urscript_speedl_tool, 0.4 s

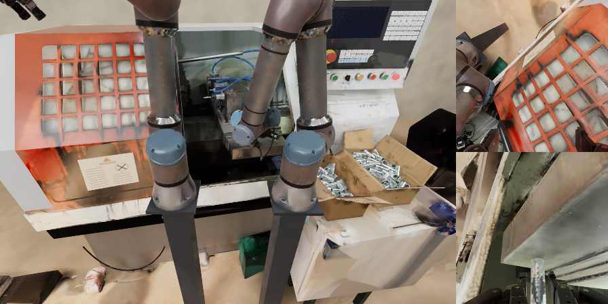R 240 539 977, 65 54 53, -63 0 77, 28. L -523 19 692, 27 87 41, -84 0 55, 88. Camera 732, 0 55 84, 100 0 0

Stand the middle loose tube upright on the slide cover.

speedl(in_tool([-0.039, -0.079, -0.117, -0.15, 0.80, -0.24]), a=5) # right
rq_move(174) # right
speedl(in_tool([0.000, 0.000, 0.000, 0.00, 0.00, 0.00]), a=5) # left
rq_move(0) # left
